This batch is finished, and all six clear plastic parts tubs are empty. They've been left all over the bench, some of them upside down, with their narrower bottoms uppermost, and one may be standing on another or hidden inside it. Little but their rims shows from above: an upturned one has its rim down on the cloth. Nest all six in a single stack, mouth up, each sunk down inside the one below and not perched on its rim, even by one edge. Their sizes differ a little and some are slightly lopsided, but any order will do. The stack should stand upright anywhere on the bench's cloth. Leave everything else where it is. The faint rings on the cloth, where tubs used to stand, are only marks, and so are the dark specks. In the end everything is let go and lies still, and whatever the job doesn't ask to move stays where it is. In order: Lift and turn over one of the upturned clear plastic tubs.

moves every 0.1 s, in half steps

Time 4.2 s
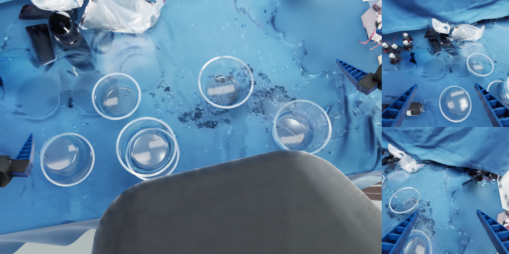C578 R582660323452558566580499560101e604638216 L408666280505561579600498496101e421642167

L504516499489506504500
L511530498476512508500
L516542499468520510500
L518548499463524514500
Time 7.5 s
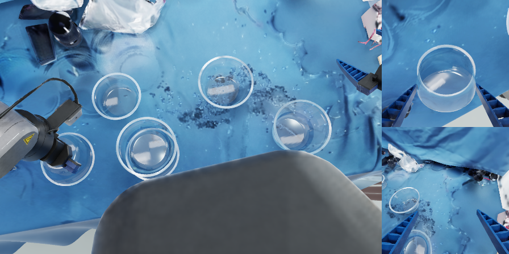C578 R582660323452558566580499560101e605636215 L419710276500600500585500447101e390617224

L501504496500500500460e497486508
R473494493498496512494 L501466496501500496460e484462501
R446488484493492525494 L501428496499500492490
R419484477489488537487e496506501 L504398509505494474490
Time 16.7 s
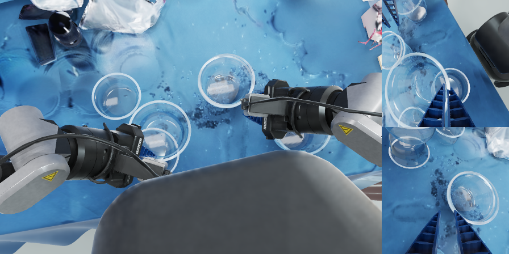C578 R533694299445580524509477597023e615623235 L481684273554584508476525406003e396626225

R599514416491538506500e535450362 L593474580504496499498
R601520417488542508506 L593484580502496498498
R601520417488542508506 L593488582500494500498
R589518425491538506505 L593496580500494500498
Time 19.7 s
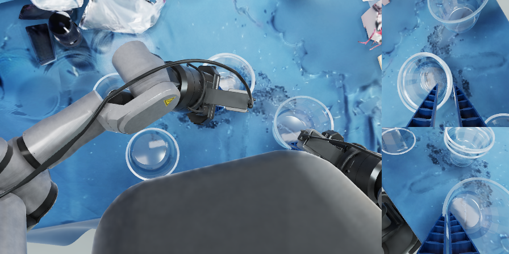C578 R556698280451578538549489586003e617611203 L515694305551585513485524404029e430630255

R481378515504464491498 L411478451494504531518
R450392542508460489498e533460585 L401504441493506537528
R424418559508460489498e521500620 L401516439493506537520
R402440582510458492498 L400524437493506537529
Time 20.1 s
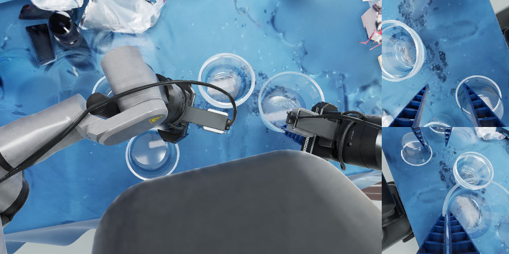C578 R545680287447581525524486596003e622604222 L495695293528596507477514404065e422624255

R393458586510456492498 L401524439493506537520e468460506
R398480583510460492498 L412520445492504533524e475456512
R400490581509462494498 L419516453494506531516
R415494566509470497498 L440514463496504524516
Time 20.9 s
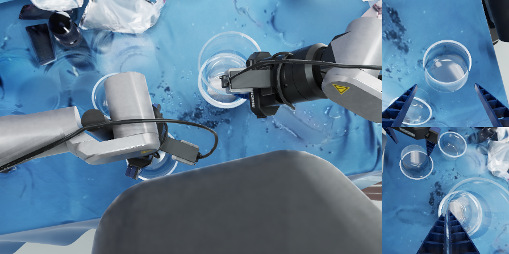C578 R521677306447584512490480597003e610617258 L474700279500600500471500404101e417615258

hold
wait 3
R506534501504500501498 L498524500
R510568502 L498548500
R512580492500500500498 L499550496
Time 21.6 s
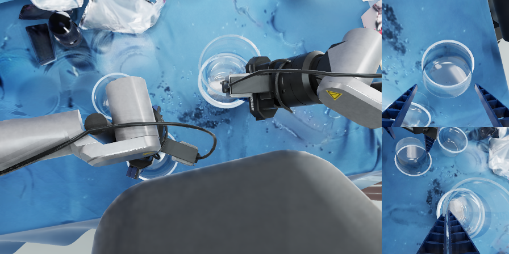C578 R522685307446583514490477597003e610620256 L473705279500600501471501404101e417617257

R505566495 L501538496e508492510
R501548496500502500498 L501528496e508480514
R501536496 L496518501
R501526496 L500514500
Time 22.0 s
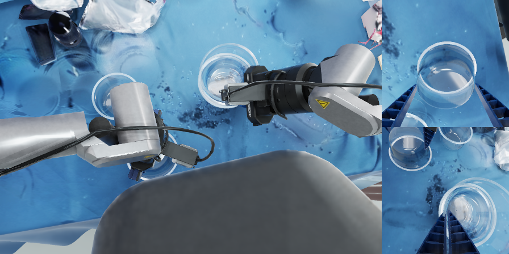C578 R522694307446583515491476597003e608624254 L473710279499600501471500404101e419616259

R501522496 L500510500
R500510498500500500514 L500508498e503488507
R500504498500500500514 L500508498e504484509
R500502500500500500518 L500506498500502500460
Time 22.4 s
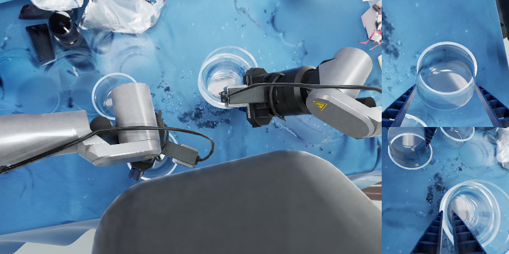C578 R522696306446583515491476597016e608625253 L473711279499600501471500404101e420614260

R500500500500500500509 L500506498498502500460
R507466495497500504505 L500508498498500500460
R514432492494502509500 L500508498
R509428497484508523500 L500472500499498496490
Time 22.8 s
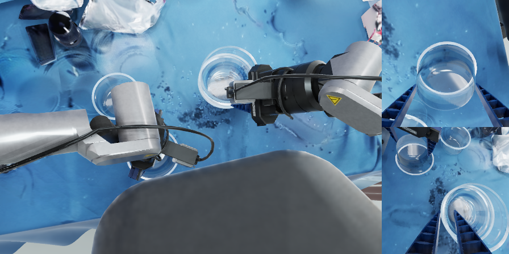C578 R522687305441580512493481598023e611621252 L473710279500600500471500404101e419613260

R497442495474512534500 L500438502497494491490e475452504
R494452501471516537500 L503424517496484477490e449448489
R490452500471516537500 L505432527494478464490
R484454497470518539500 L501440529491474460490
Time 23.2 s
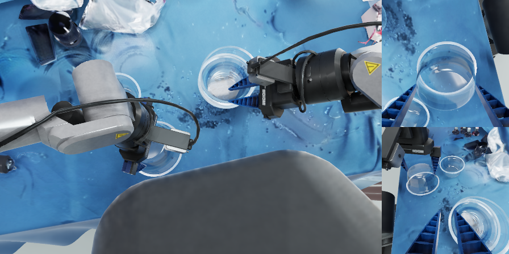C578 R519676303422562503505502600023e612622249 L474697281519598496482500402101e409606256

R480454496470516539500e487540471 L503442529489472459490
R481458494470516539500 L500444533489470459490
R478454496470516539500 L500444535489470459490
R479456494469514539505 L500444535489472459490
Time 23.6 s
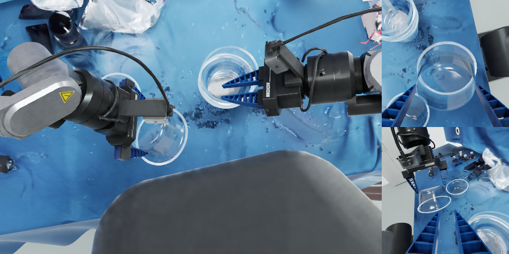C578 R515668302409541501512523597023e610628244 L475686287545589495499495400101e400604248

R478454496470514539505 L502444535489472459490
R478456496470516539500 L500446533489470461490
R479456494470516539500 L500446533489472461490e480530462
R479456494468516541500 L500444535489472459490e486536463
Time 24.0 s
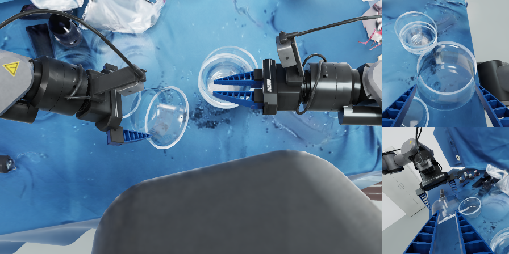C578 R510657301401513505511547588027e605636238 L476674293569572499515484402101e395608241

R479456494468514541500 L500444533489472457490
R479456494470514539500 L501446531489472459490
R478454496470516539500 L498446532489472459490
R479456494473514538500 L498444532489472459490
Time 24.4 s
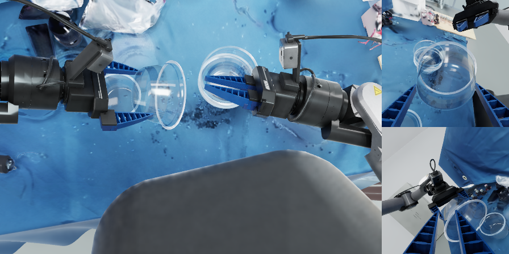C578 R505648300402486516503567574027e598643230 L476662300587548510527470408101e393614234

R481462492474512534500 L500446535489472459490
R485472493479508527500 L501450531490476464490
R489478494486506520500e467518468 L499456526492478466490
R494490499492504509500e479512480 L500466520494482475490
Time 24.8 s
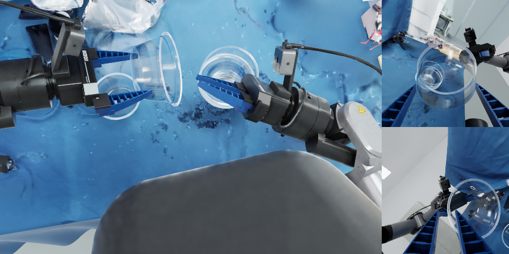C578 R502641299408470526492577563027e591648222 L477651306594523525533455417101e393620229

R500496500 L499476514495486481490
L501484506496494489490
L500496502
Le505510497
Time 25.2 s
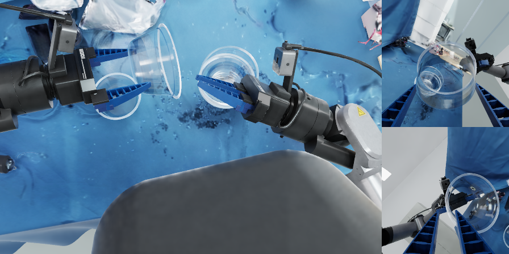C578 R502641299408470526492578563027e591648221 L476648308594518529534451420101e394622227

Le505510497
hold
hold
hold
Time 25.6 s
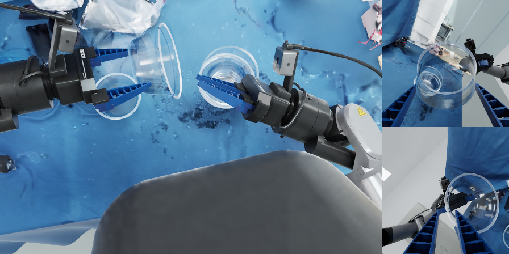C578 R502641299408470526493578563027e591648221 L477648308594518529534451420101e394623227

hold
hold
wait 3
R478490510500502498500
R454482518501506496500
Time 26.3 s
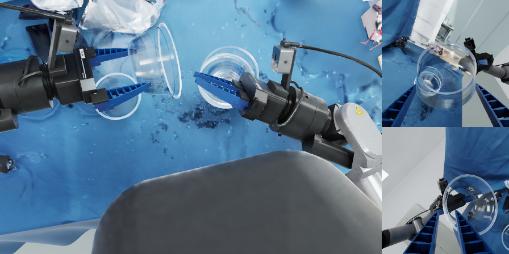C578 R499640301408472529495578562027e590649222 L477648308594518529534451420101e394623227

R451478511
R460484507
R472490507
R477490504
